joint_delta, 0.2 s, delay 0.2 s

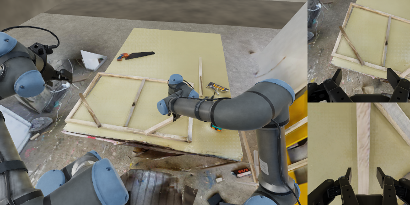R joints -48 -122 -93 -58 92 91, 549 -65 39, -7 -1 -100, -76 -65 6, 52. L joints -44 -52 -111 -85 69 28, 372 457 428, 49 0 -87, 20 -97 12, 87. Camera -177 -31 935, 68 8 -72, 12 -99 0

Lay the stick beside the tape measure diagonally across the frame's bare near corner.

R500519511475497500535 L500500500500500500501
